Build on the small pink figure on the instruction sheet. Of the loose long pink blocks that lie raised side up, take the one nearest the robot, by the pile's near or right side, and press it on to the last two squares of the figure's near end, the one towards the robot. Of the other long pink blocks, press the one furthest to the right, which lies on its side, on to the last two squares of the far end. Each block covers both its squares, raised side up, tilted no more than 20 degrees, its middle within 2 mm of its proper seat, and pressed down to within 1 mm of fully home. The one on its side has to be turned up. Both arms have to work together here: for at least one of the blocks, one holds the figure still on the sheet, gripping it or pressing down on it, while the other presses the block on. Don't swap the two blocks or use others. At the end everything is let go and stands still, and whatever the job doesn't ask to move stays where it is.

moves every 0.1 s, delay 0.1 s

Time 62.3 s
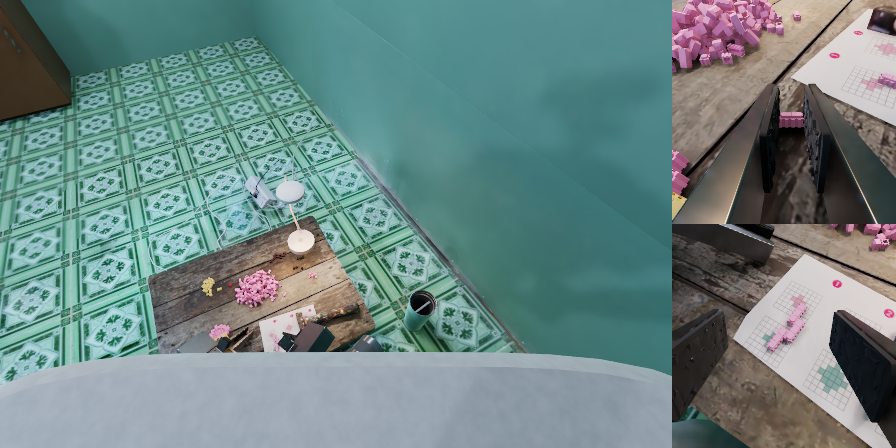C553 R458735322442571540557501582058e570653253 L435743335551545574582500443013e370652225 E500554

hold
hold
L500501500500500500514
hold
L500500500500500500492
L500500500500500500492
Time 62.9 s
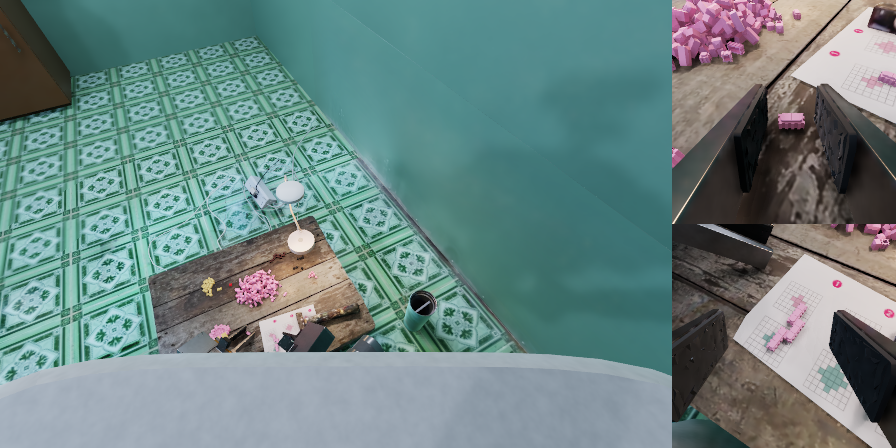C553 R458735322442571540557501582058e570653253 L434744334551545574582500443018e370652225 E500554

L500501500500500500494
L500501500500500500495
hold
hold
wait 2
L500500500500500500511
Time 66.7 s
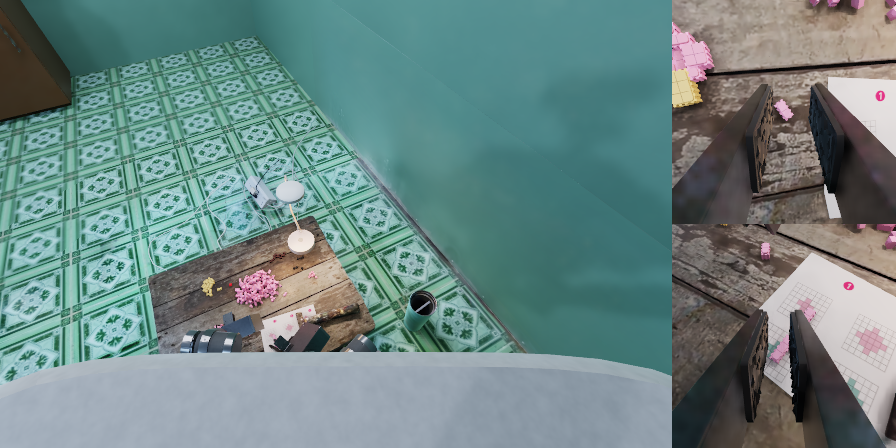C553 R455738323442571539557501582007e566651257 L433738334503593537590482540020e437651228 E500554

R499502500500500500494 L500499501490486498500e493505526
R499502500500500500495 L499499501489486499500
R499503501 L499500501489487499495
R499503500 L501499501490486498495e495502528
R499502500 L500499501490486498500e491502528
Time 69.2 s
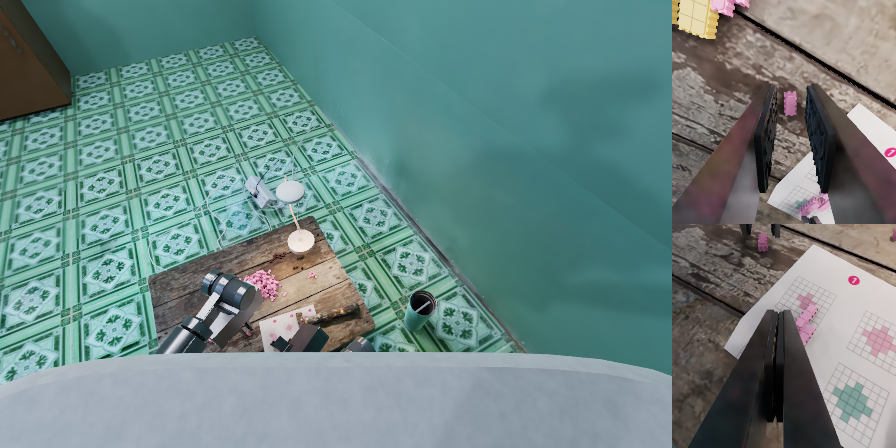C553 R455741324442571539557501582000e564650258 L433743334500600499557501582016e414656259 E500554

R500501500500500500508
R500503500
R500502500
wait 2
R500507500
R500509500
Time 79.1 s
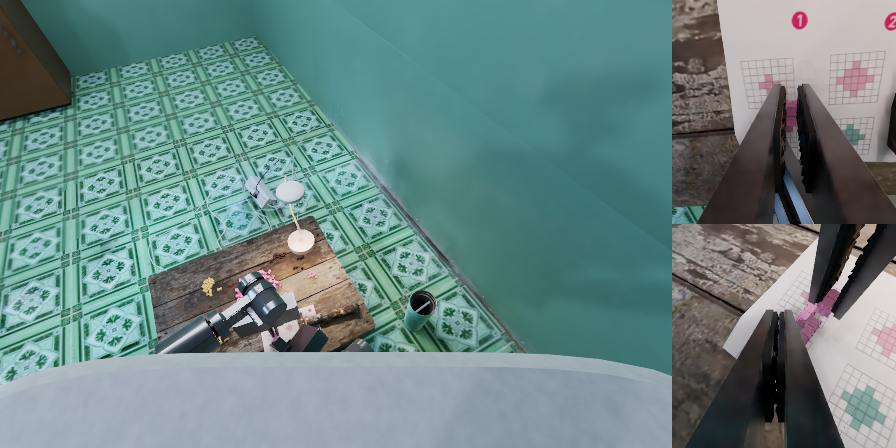C553 R454743324441571540557501582000e562649259 L455740332500600500594500533006e406654272 E500554

L498504500
R500500500 L499504500e495499505
L499502500e495499505
L497501500
L497502499
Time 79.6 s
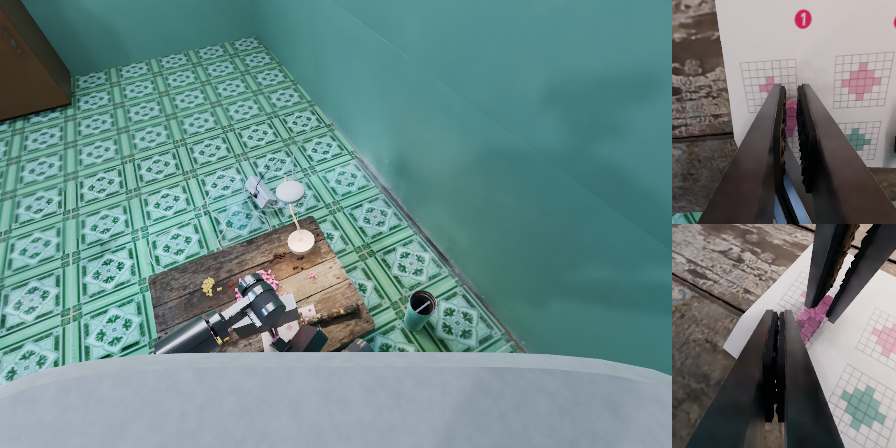C553 R454743324441571540557501582000e562649259 L454742332500600499594501533006e405653273 E500554

L497503499
L497502500
L496502500
L497501500
R500501500 L499501500
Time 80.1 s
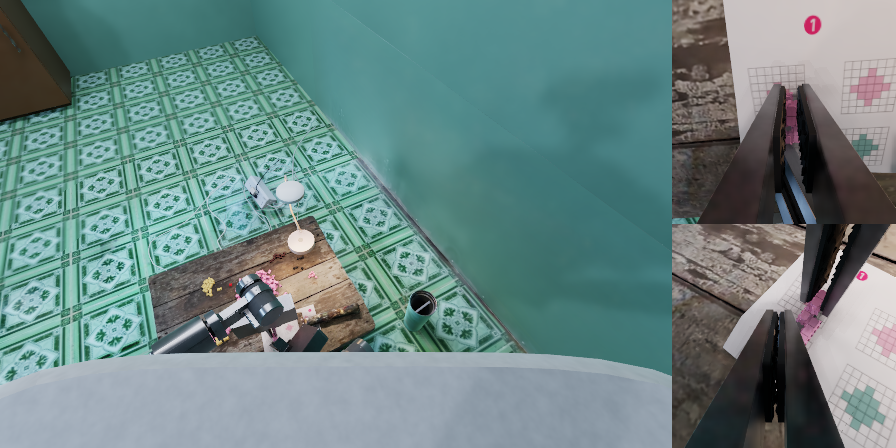C553 R454743324441571540557501582000e562649259 L453742332500600500594500533006e404654273 E500554

hold
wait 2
L499501500
L498503500
L498503499
L499502499
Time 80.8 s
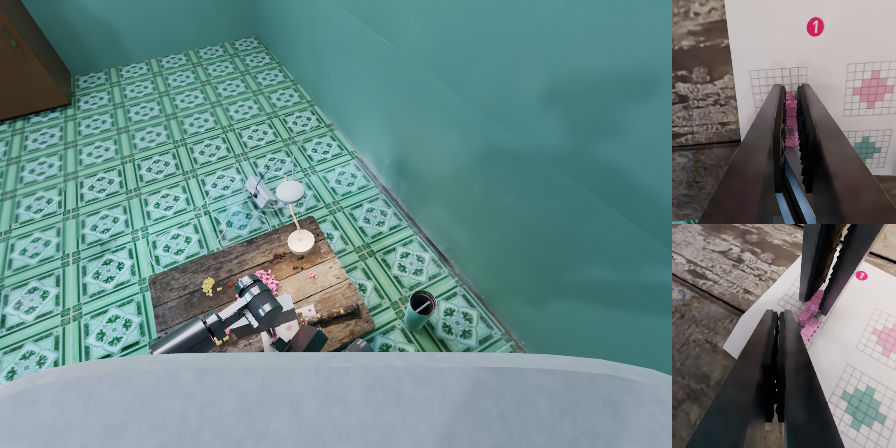C553 R454743324441571540557501582000e562649259 L453743332500600500594500533006e404654272 E500554

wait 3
R500500500
L500502501
L500502501
L500500500
hold
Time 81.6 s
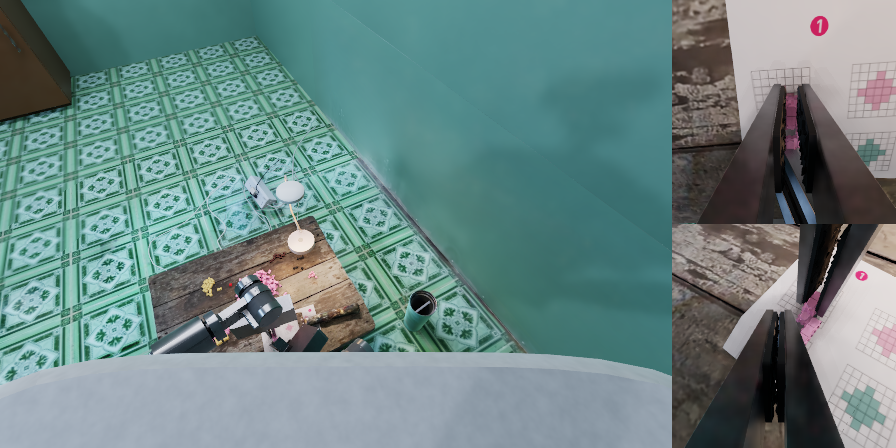C553 R454743324441571540557501582000e562649259 L452744332500600500594500533006e404654272 E500554

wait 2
L500500501
hold
L499500500
hold
R500501500 L500501499
L500502499
L501502499
hold
R501500500 L501499501
L501498501
L500499501
L499500502
L499500501
R500501500 L498500500
L498500500
L498500499
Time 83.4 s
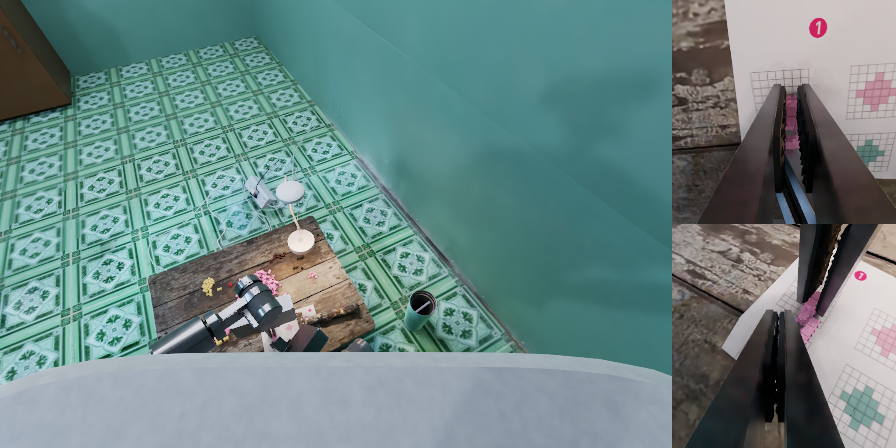C553 R454743324441570540557501582000e562649259 L452744333500600500594500533006e404654273 E500554

L499502498
L500503498
L502504499
R500500499 L503502499
L500500500
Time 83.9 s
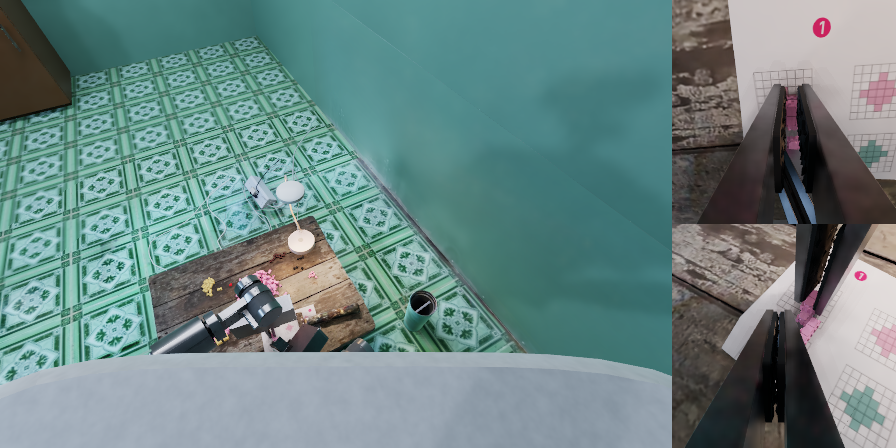C553 R454743324441571540557501582000e562649259 L452744332499600500594501533006e404654272 E500554

L500500500
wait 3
L500499500
L500498499
L500498499
hold
hold
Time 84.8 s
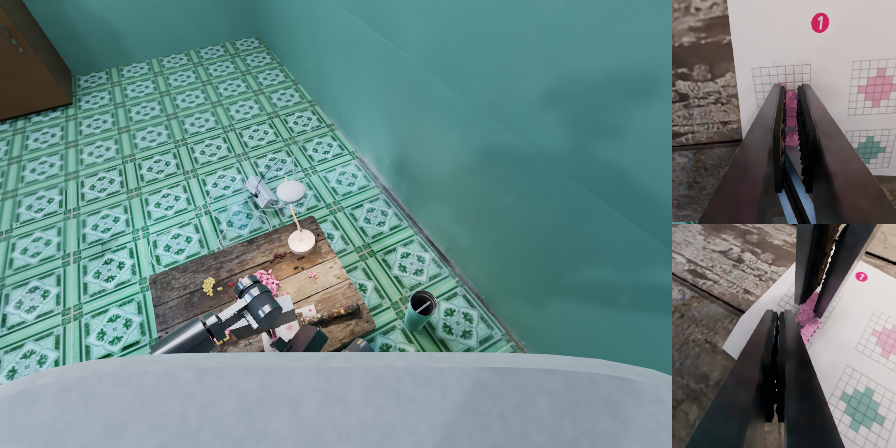C553 R454743324441571540557501582000e562649259 L453743332500600500594500533006e404654272 E500554

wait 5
L500497500
L500494500
L499494500
L498494499
L496495498
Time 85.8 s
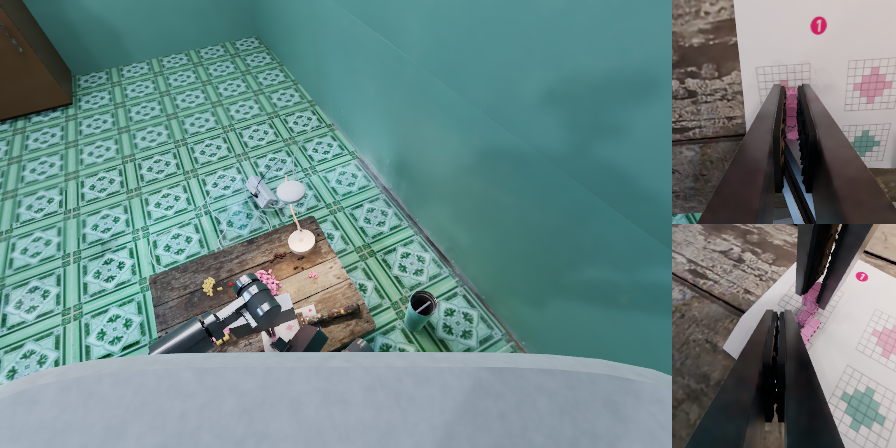C553 R454743324441571540557501582000e562649259 L452740332500600500594500533006e403654272 E500554

L494497498
L493498498
L494498497
L495499498
L495499498
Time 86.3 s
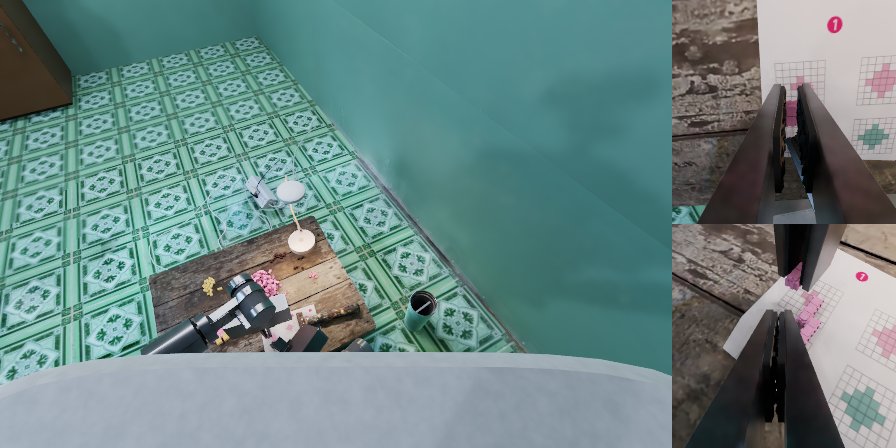C553 R454743324441571540557501582000e562649259 L449739331500600500594500533006e400654270 E500554

L497499499
L497499499
L497499499
L496500498
L496500498
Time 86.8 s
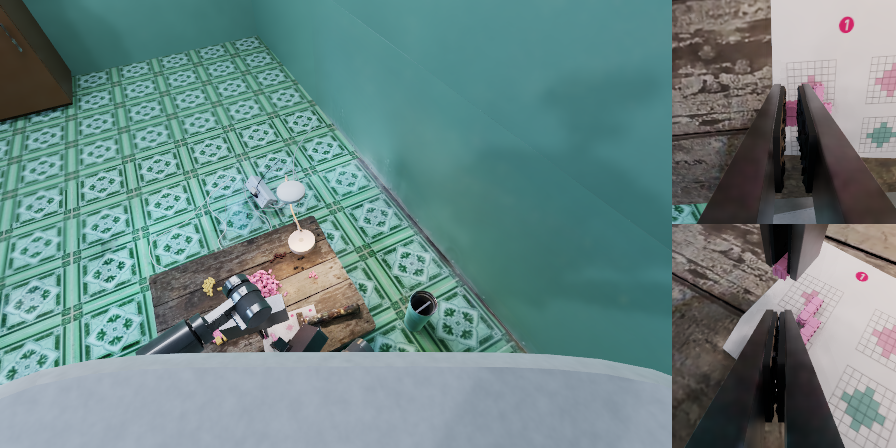C553 R454743324441571540557501582000e562649259 L448738330500600500594500533006e399654269 E500554

L497499498
L497499499
L496500499
L496499499
L497499499
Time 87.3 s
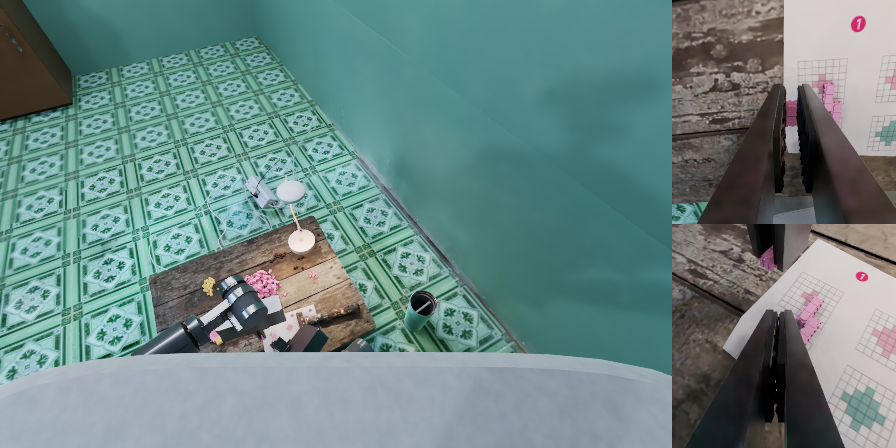C553 R454743324441571540557501582000e562649259 L446738329500600500594500533006e397655269 E500554

L497499499
L496499498
L497500499
hold
hold
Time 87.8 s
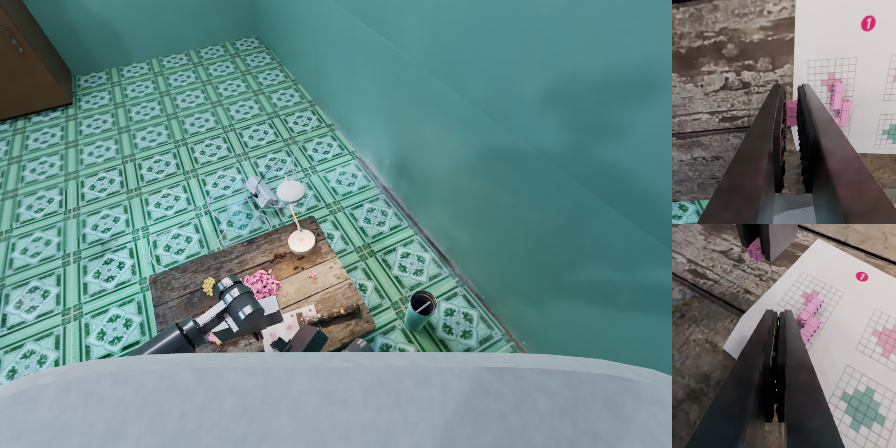C553 R454743324441571540557501582000e562649259 L444737329500600500594500533006e396655268 E500554

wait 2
L506501502
L511501504
L512501504
L510501505
L510501504
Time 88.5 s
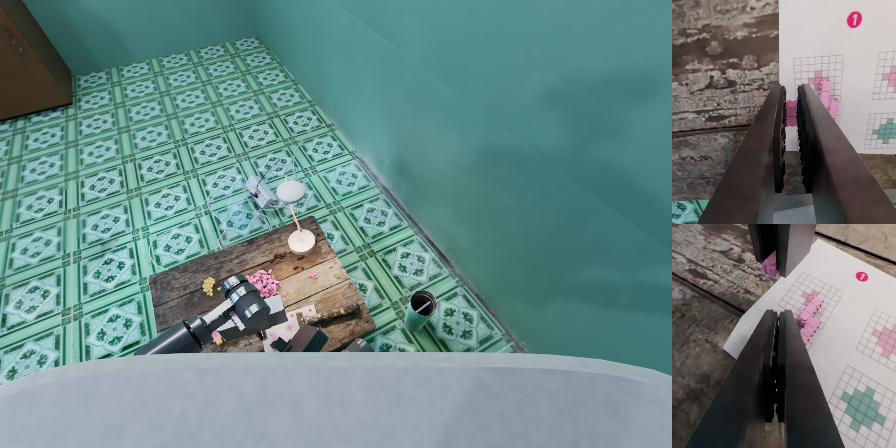C553 R454743324441571540557501582000e562649259 L448738330500600499594501533006e399654270 E500554

L509501504
L507502503
L506502503
L506503503
L506503503
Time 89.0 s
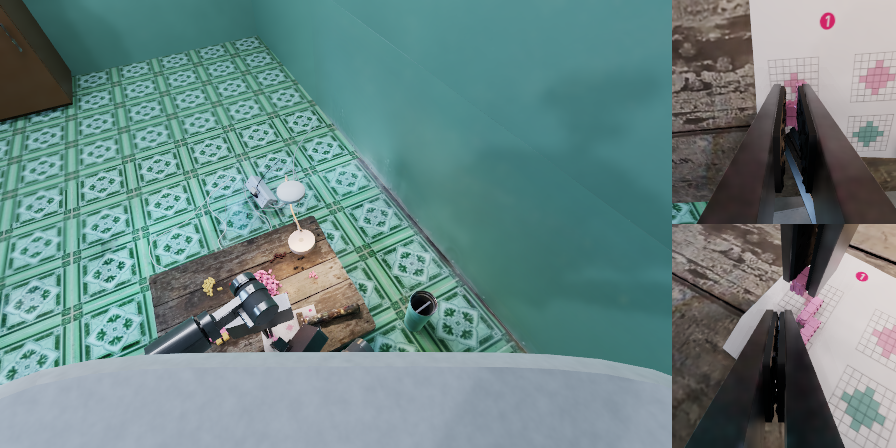C553 R454743324441571540557501582000e562649259 L452739331500600499594501533006e403654271 E500554

L505502502
L504502502
L504502502
L503501501
L501502501
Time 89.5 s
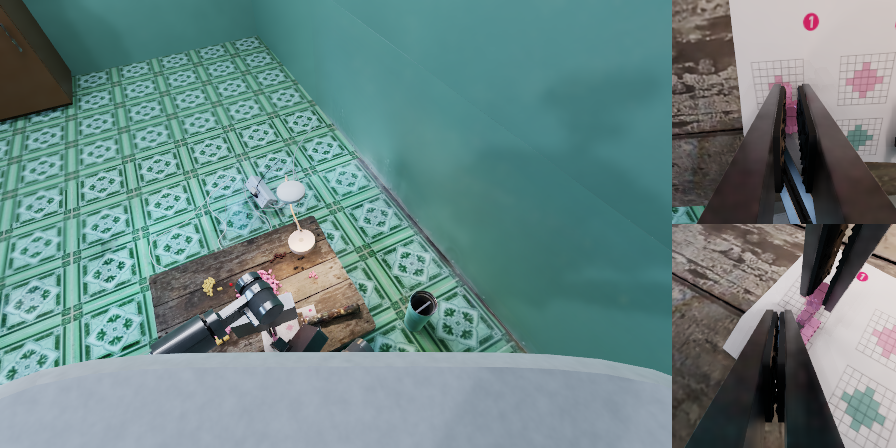C553 R454743324441571540557501582000e562649259 L454740332500600499594501533006e404654273 E500554

L499503501
L499503500
L498503500
L498503500
L498503500
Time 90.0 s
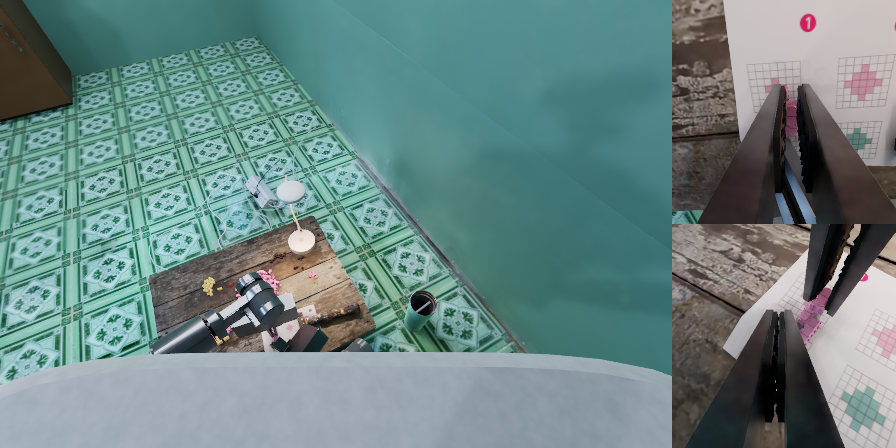C553 R454743324441571540557501582000e562649259 L454741332500600500594500533006e404653273 E500554

L497502499
L496502499
L496502500e495499504
L497502500e496499504
L499501499
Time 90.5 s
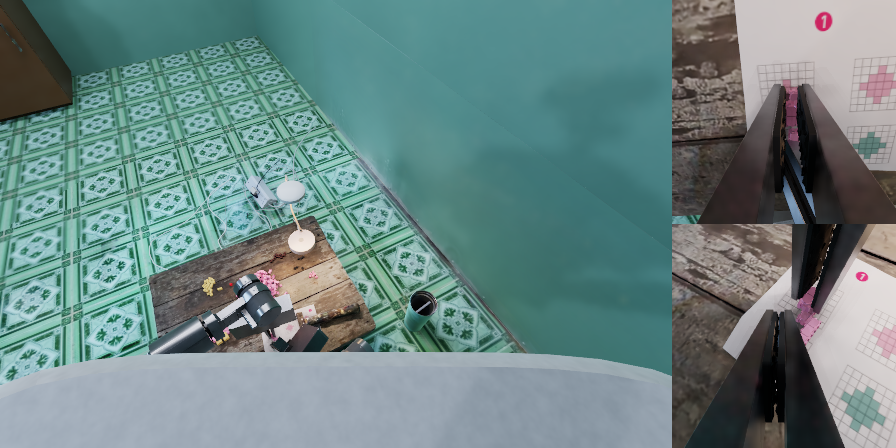C553 R454743324441571540557501582000e562649259 L452742332500600499594501533006e403653273 E500554

hold
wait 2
L500501502
L501502503
L502502503
L501501502
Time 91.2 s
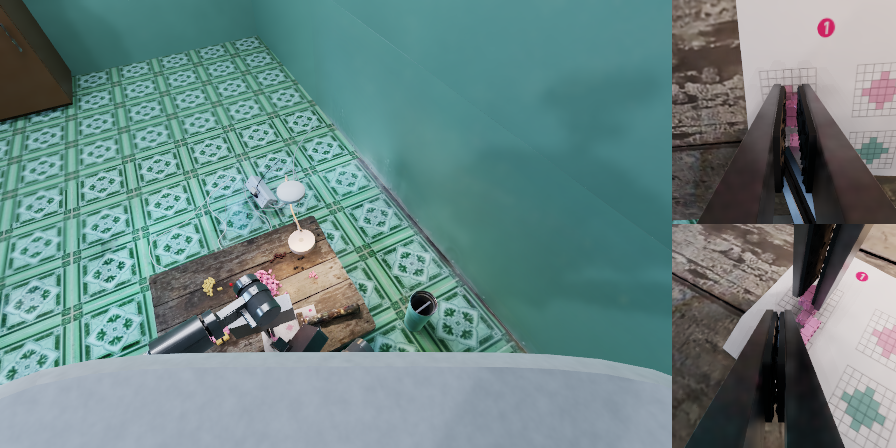C553 R454743324441571540557501582000e562649259 L452743332499600499594501533006e403653273 E500554

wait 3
L501501500
hold
L501501500
L500502500
L501502500
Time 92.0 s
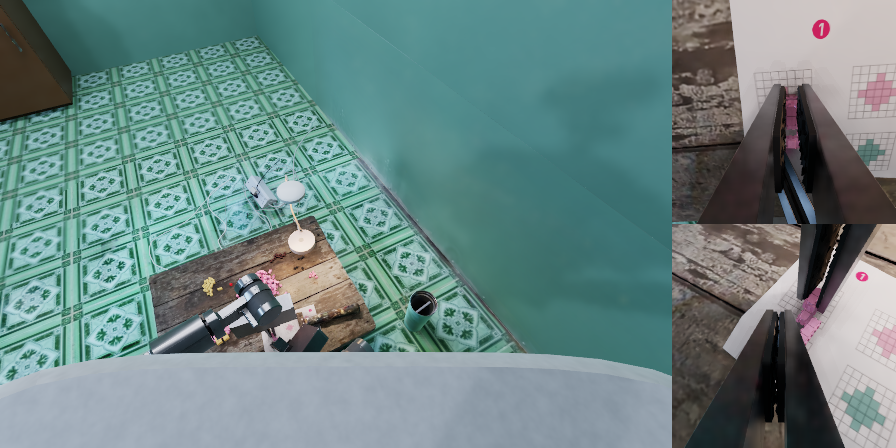C553 R454743324441571540557501582000e562649259 L452743333500600499594501533006e403653274 E500554

L501502500
hold
L500502500
L500500500
L500500500
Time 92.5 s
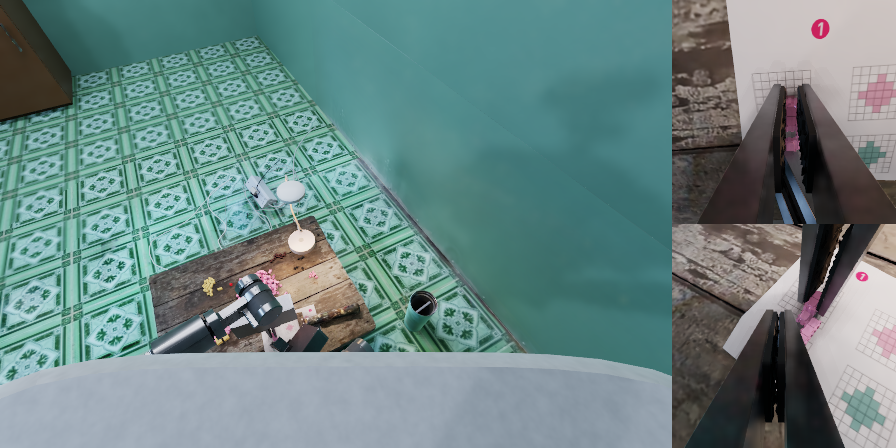C553 R454743324441571540557501582000e562649259 L452744333500600500594501533006e403653274 E500554

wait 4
L500502501
L499504500
L499502499
L500500499
L501499500
L501499500
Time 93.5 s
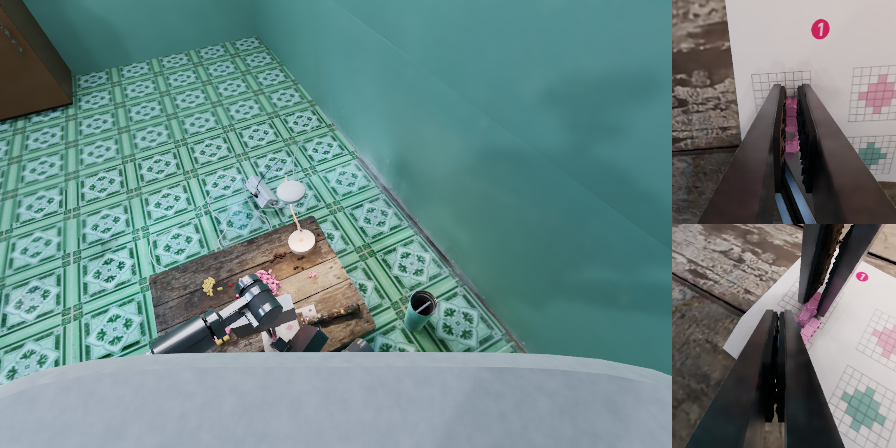C553 R454743324441571540557501582000e562649259 L452744333500600500594500533006e403653274 E500554

L501501500
L502503501
L502504501
L500500500
L500500500
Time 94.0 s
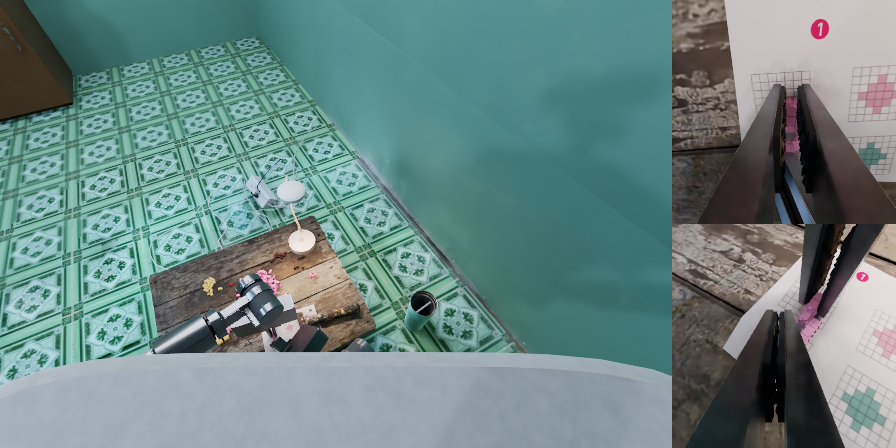C553 R454743324441571540557501582000e562649259 L453744333499600499594501533006e404653274 E500554

hold
hold
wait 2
L500499500
L500498500
L501498500
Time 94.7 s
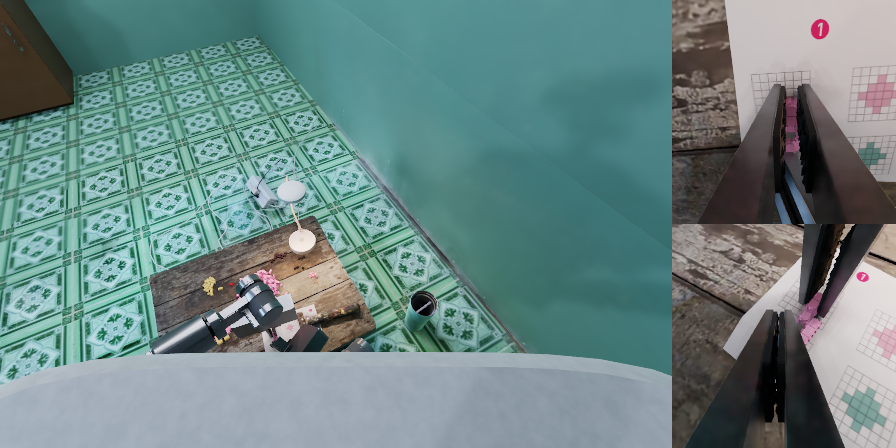C553 R454743324441571540557501582000e562649259 L453744333500600500594500533006e403653274 E500554

L500498500
hold
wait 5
L500502500
L501503500
L500502500
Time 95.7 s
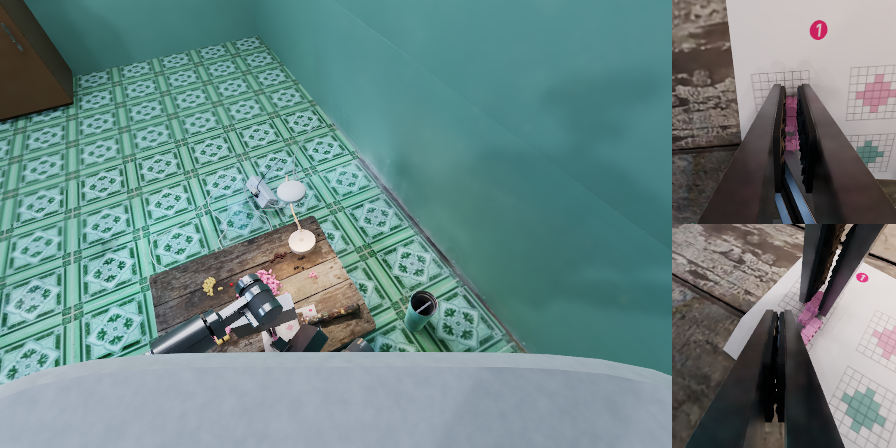C553 R454743324441571540557501582000e562649259 L453744333500600500594500533006e403653274 E500554

L500502500
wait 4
L500501500500500500514
hold
L500500500
L500499500500500500495
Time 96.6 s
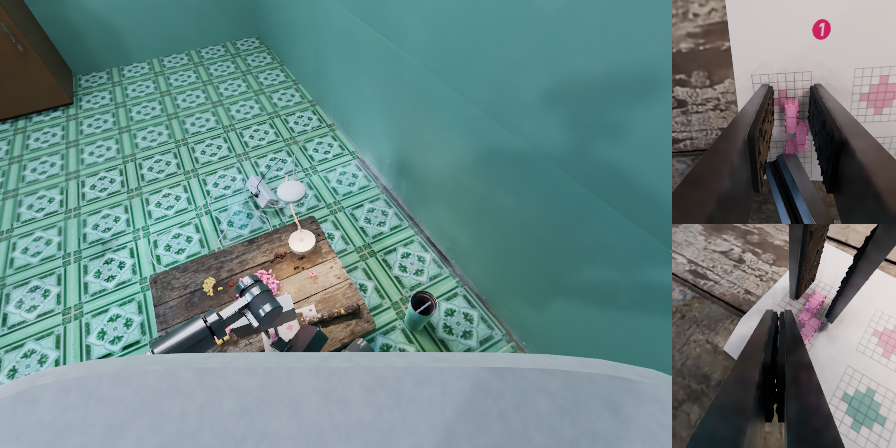C553 R454743324441571540557501582000e562649259 L453744333500600500594500533019e403653274 E500554

L500500500500500500495
hold
hold
hold
L500494500
L500488500
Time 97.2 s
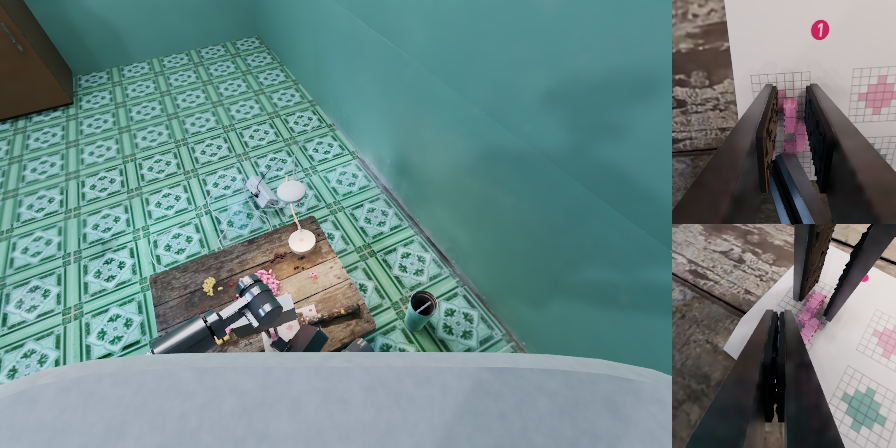C553 R454743324441571540557501582000e562649259 L453743333500600500594500533015e403653274 E500554

L500486500
L499489500
L500490503500503500500
R500500500 L501489506500505500500
L502490507500504500500
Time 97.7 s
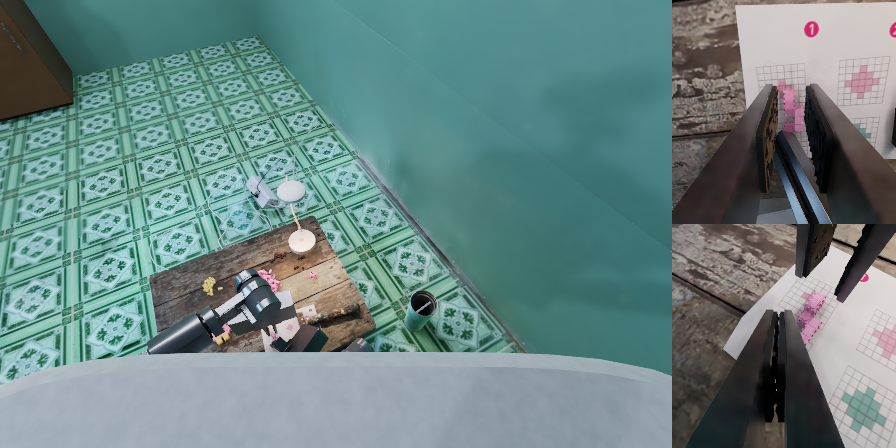C553 R454743324441571540557501582000e563649259 L453737334500600500595500530015e403653275 E500554

R500497500 L502494510500507500505
R500494500 L502497513500510500505
R501494500 L502498514500510501500
R500496500 L502498510500507500500
R504495500500500500514 L503498510500507500505
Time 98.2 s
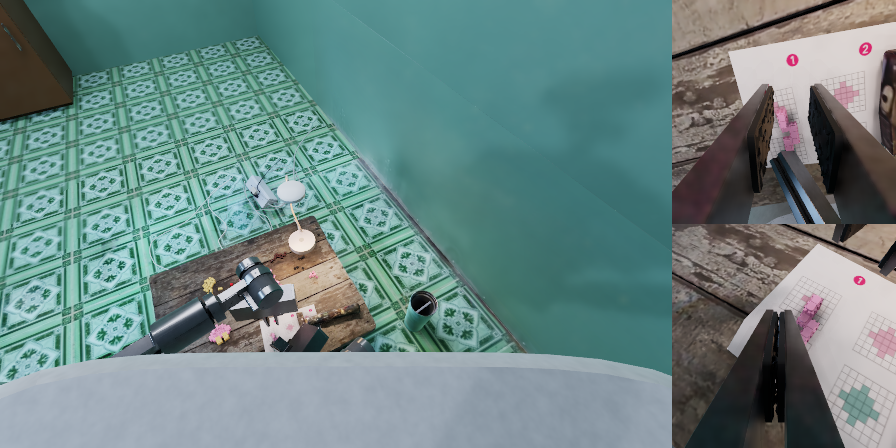C553 R454741323442571539556500583000e564650257 L454735339499600499599501515019e403650282 E500554

R509492499500500500507 L503499512500510500505
R512493499 L502498515500511500500
R508496499 L502498511500507500500
R509496499500500500507 L502499508500505500505
R512494499500500500507 L502499507500505500505
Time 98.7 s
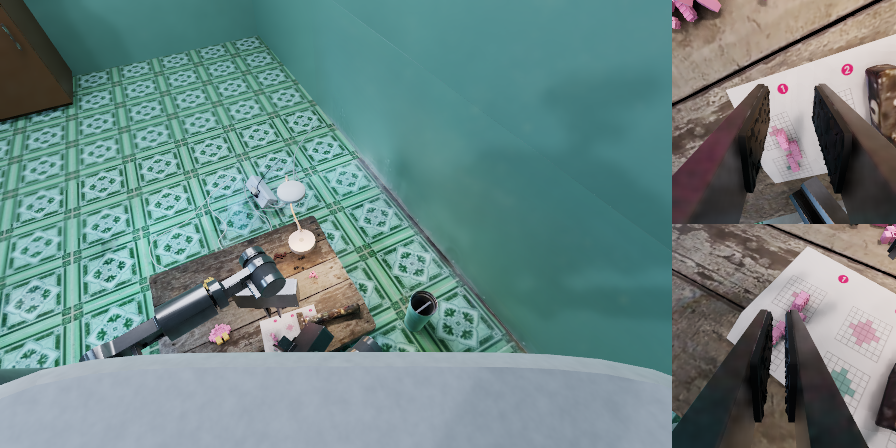C553 R459737323441571539556501583010e570653254 L455734345499600499600501500027e403647289 E500554

R514496499 L501499508500505500500
R513496499 L502499507500506500500
R513495499 L502499507500506500500
R513495499 L502499508500505500500
R510496499 L501499506500504500500
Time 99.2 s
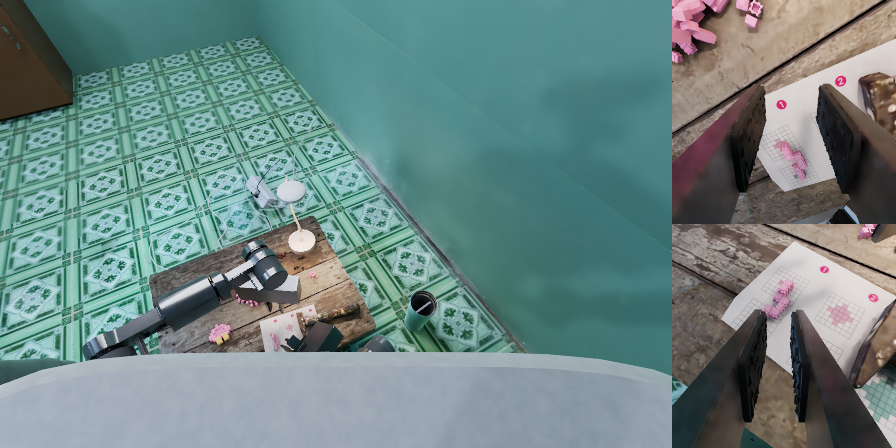C553 R465734322442571539556501583012e577655251 L455734349499600499599501490029e404644292 E500554

R510497499500500500509 L501499505500504500500e504500501
R512495499500500500509 L501499507500505500500e505499502
R514495499 L502499507500505500500
R513495499 L502499507500505500500
R513495499 L502499508500505500500
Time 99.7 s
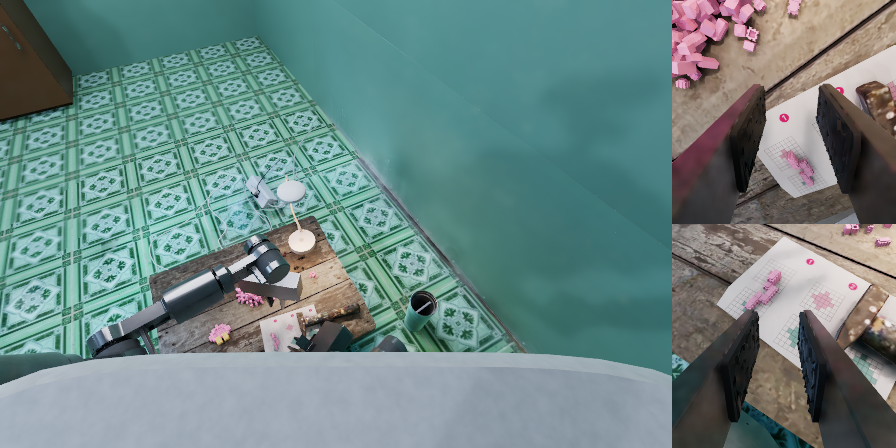C553 R472732322442571539556501583021e583657249 L456733352499600499598501481029e406643295 E500554

R514495499 L502499508500506500500
R510497500e512502501 L502499505500504500500
R509497500500500500509e512502502 L501499505500503500508
R511495499500500500509 L501499507500505500508
R513495499 L502499508501506500500
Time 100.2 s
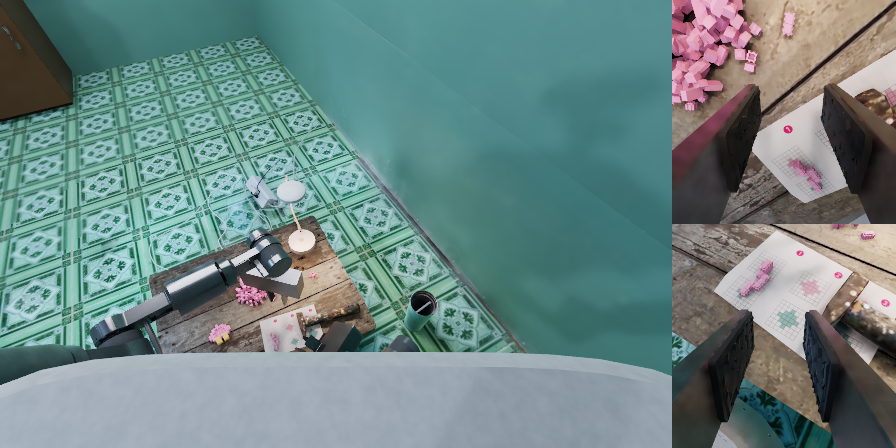C553 R477729321442571539556500583030e589658248 L457732355499600499596501472036e407640299 E500554

R513494499 L502499508500506499500
R513495499 L502500507500505500500
R513495499 L502499508500505500500
R510496499 L502499505500504500500
R510496500500500500509 L501499505500504500505
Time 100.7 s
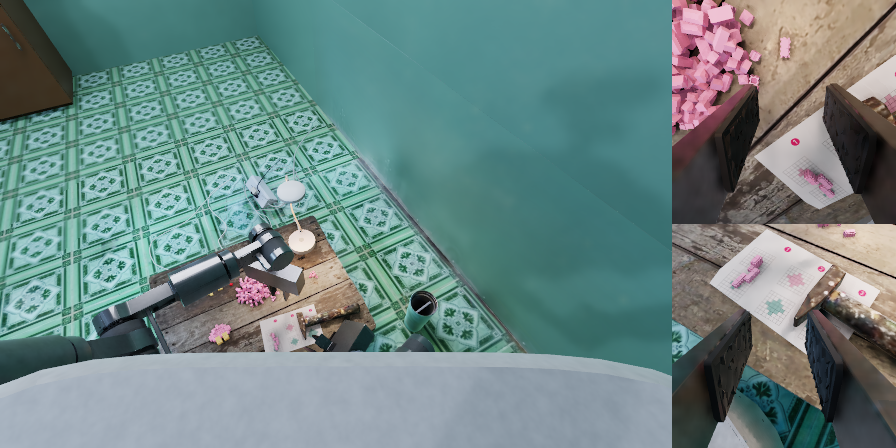C553 R484726320442571539557501582030e596659246 L457732359499600499593501463036e408637302 E500554

R512495499501500500509 L502499506500505500505
R513495499 L502499507500505500500
R513495499 L502500507500505500500
R512495500 L501500507500505500500
R512496499 L502499506500505500500
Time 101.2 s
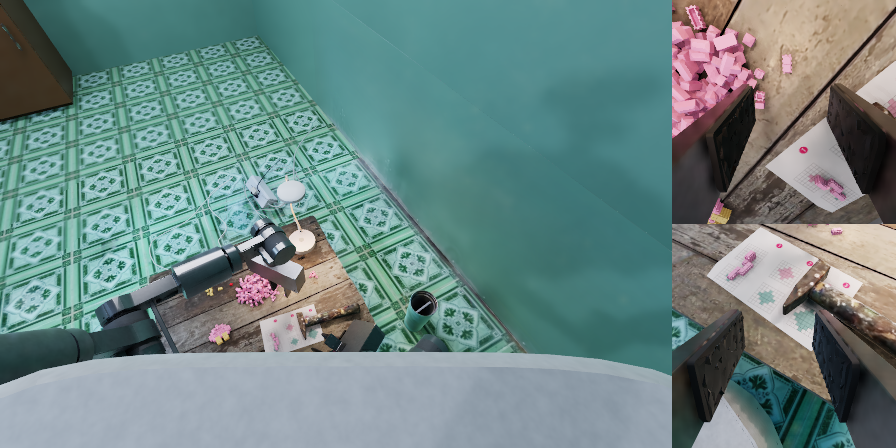C553 R490723320442571540557500582038e601659244 L458732362499600499589501454041e410635305 E500554

R510496499 L501499506500504500500e505499501
R506498500 L501500503e504501498
R505498500500500500509 L501502501
R507497500500500500509 L501503501
R507497500 L500503501500501500500
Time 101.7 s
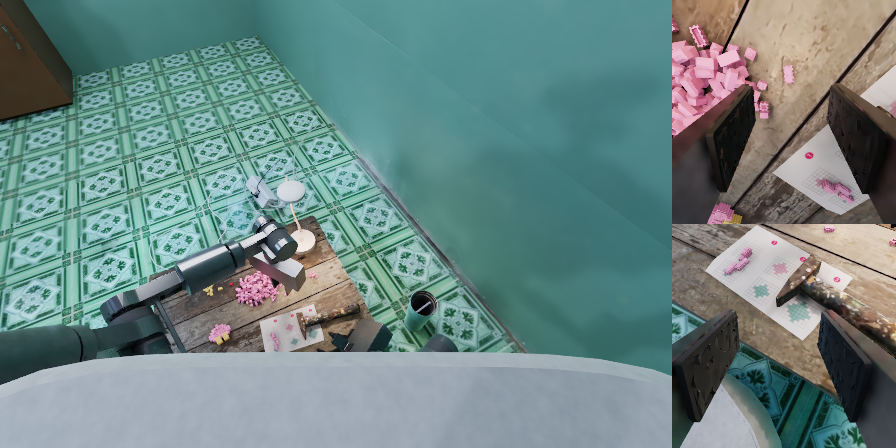C553 R494722319442571540557500582047e605659243 L458732364499600499587501451041e412634306 E500554

R506498500 L500503501
R506498500 L500503501
R506498499 L501503501
R505497499 L501503501
R504498500 L501502501500501499500
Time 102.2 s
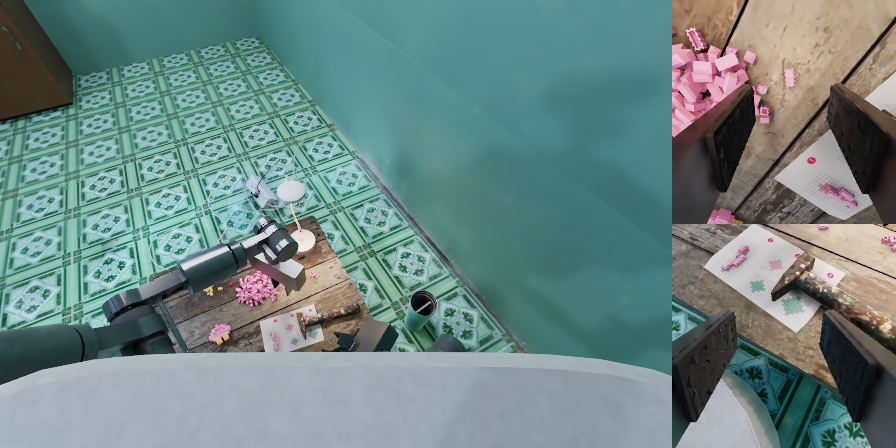C553 R497720319442571540557500582047e608659242 L459734364498600499586501450041e412634306 E500554

R504499500 L500502500
R504499500 L499502500
R504498500 L500502501
R503498500
R503498500 L501501500
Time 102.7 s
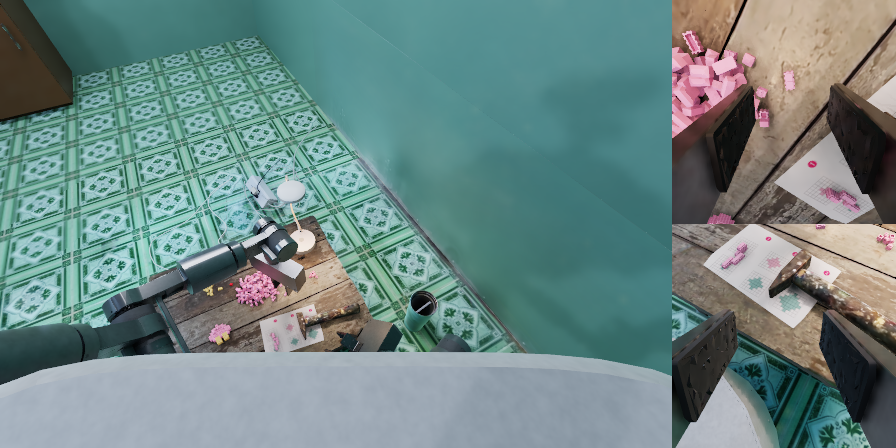C553 R499720319442571540557500582047e610659242 L459734365499600499586500449041e413634306 E500554

R504498500 L500502500
R504499500 L500502501500501500500
R503499500 L500502501
R504498500 L501502501
R504498500 L501502500
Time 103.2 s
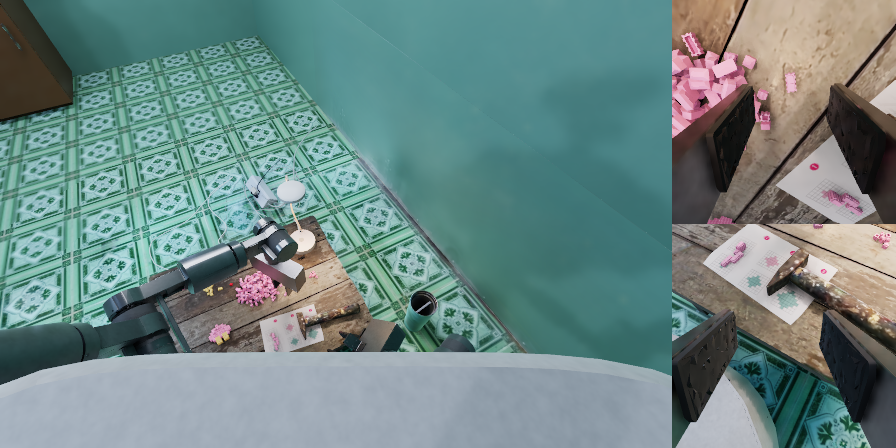C553 R501719318442571540557500582047e611658242 L459735365499600499586500448041e413633307 E500554

R502499500
hold
hold
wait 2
L500502500500496500483
L501503499500493500483
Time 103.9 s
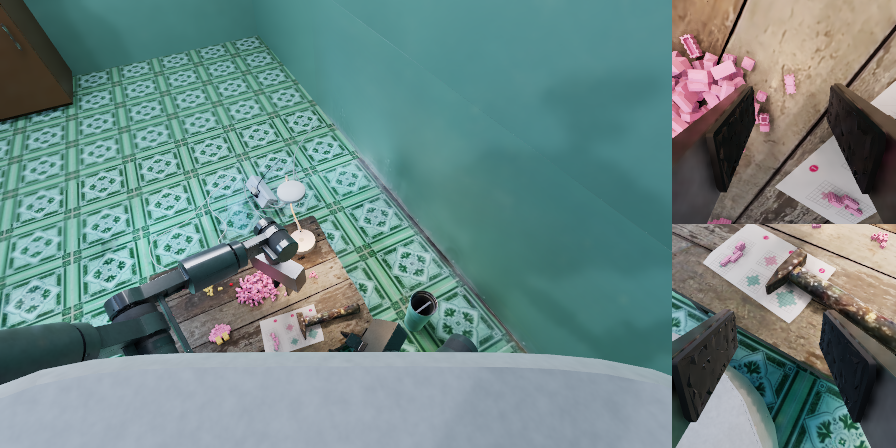C553 R501718318442571540557500582047e612658241 L459736365499600499587500450030e414633307 E500554

L502504499500493500481
L502505500500494500485
L501504500500496500495
L500504499
L500504500
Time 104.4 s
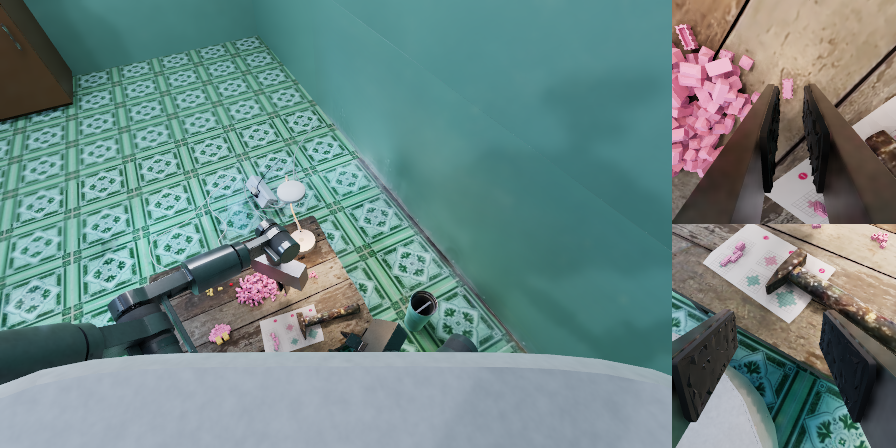C553 R501718318442571540557500582047e612658241 L459737365499600499591500458013e415633306 E500554

L500504500
L500504500
L500504500
L501504500
L500504500
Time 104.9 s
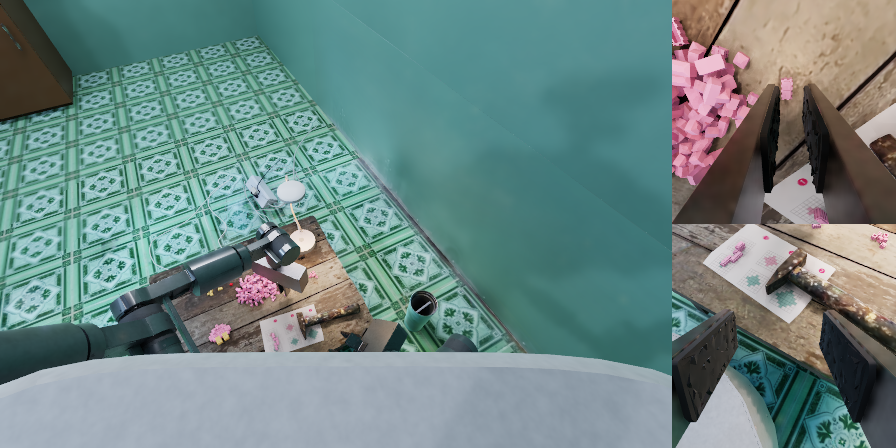C553 R501718318442571540557500582047e612658241 L459740365499600499591500459012e416633306 E500554

L500503500
L500503500
L500504500
L500504500
L501504500
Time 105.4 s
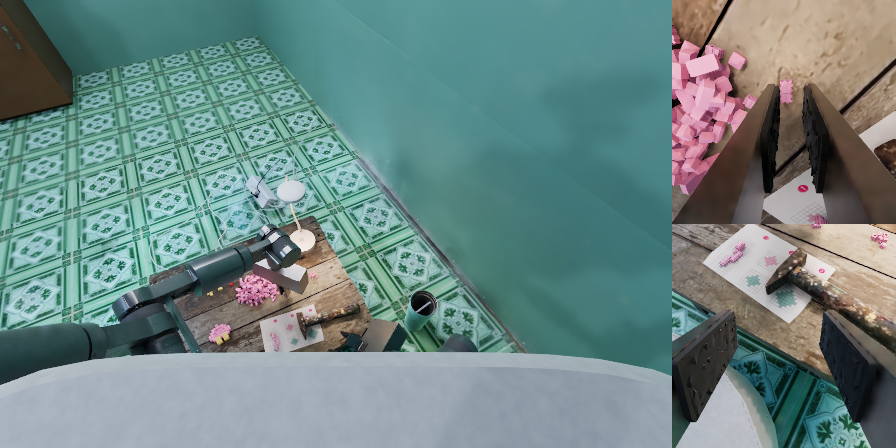C553 R501718318442571540557500582047e612658241 L459742364499600499591500459012e417633306 E500554

L500503501
L500501501
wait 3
L499502499
L498503499
L498504500
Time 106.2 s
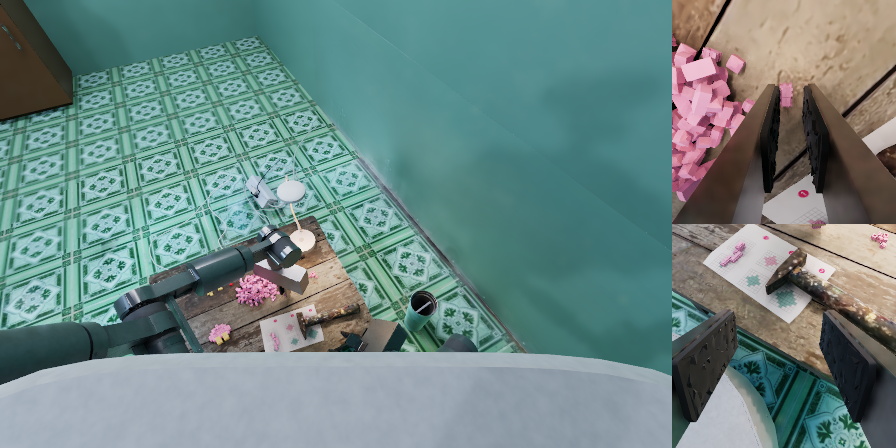C553 R501718318442571540557500582047e612658241 L460743365500600499591500458012e418633307 E500554

L499503500
L499503500
L500503500
L500502500
L500503500
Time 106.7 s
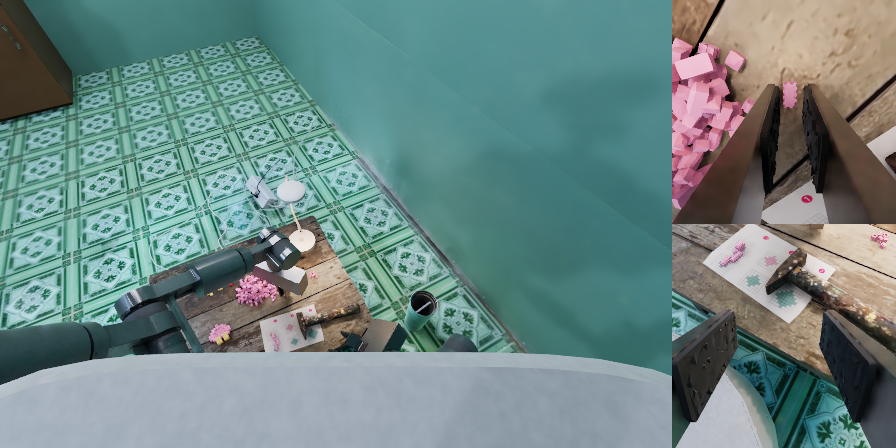C553 R501718318442571540557500582047e612658241 L459744364499600499591500458012e418632307 E500554

L500504500
L500502500
hold
hold
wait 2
L500501500500500500488
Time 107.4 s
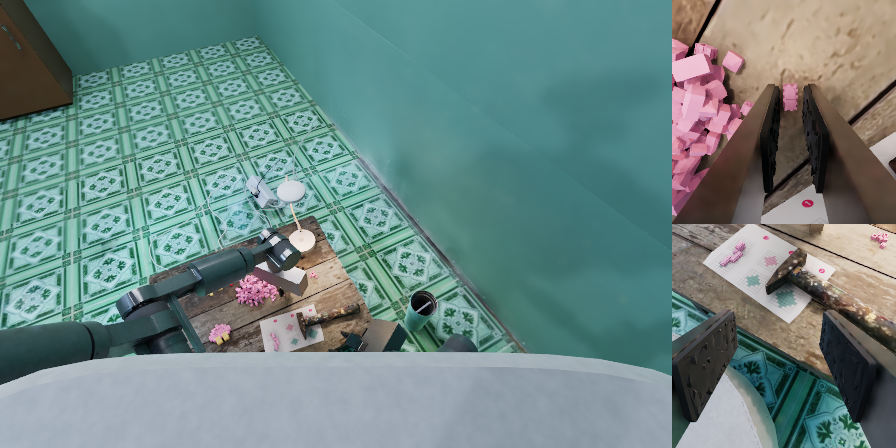C553 R501718318442571540557500582047e612658241 L459745364499600499591500458012e419632307 E500554

L500501500500500500488
L500500500500500500495
L500500500500500500495
L500501500500500500495
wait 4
L500486499
L500472499
L497477491500495501495
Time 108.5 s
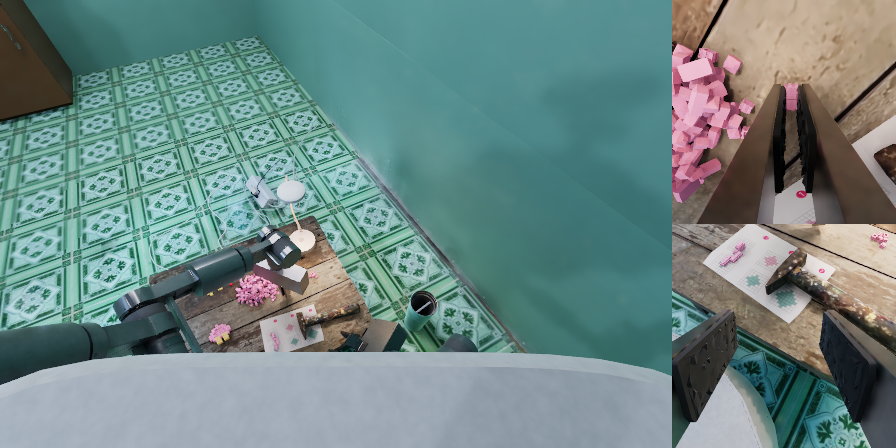C553 R501718318442571540557500582047e612658241 L460740365500600499591500458006e417633306 E500554

L499485482500491500495
L498494481500492500495
L499499485500493500495
L498502485500493500495
L499501486500493500495
